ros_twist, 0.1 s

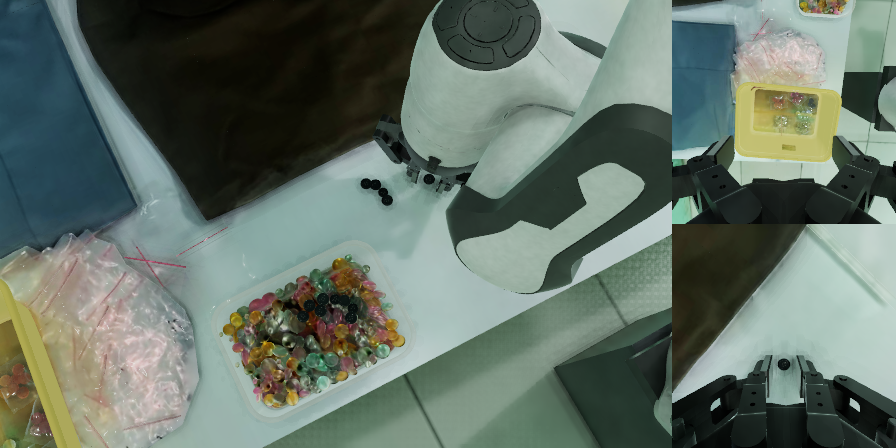R 319 -146 22, 0 0 -100, -78 -62 0, 22. L 324 308 313, -1 -1 -100, -100 -2 1, 85. Camera 138 66 854, 21 -12 -97, -48 -88 0

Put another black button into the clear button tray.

right_twist: {linear: {x: 0.000, y: 0.000, z: 0.000}, angular: {x: 0.00, y: 0.00, z: 0.00}}
right_gripper: {position: 0.000}
left_twist: {linear: {x: 0.000, y: 0.000, z: 0.000}, angular: {x: 0.00, y: 0.00, z: 0.00}}
left_gripper: {position: 0.085}
